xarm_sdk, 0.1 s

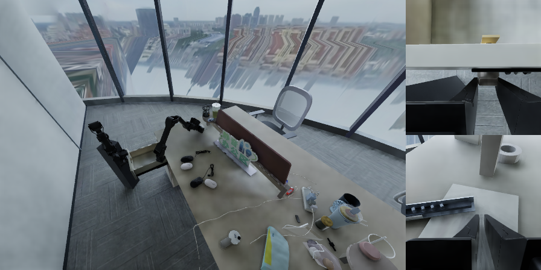R 533 -507 16, 76 -33 -57, -39 -92 1, 6. L -34 102 -142, 31 -24 -92, -66 -75 -3, 18. Camera -640 -915 991, 72 23 -66, 31 -95 0
right.set_servo_cartesian([532.6, -506.6, 15.8, 179.2, -55.5, -22.3])
right.set_gripper_position(62)
left.set_servo_cartesian([-33.6, 102.3, -141.6, -178.2, -23.4, -42.3])
left.set_gripper_position(176)

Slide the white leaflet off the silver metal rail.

right.set_servo_cartesian([523.0, -496.9, 14.1, 179.4, -52.8, -22.1])
right.set_gripper_position(70)
left.set_gripper_position(124)
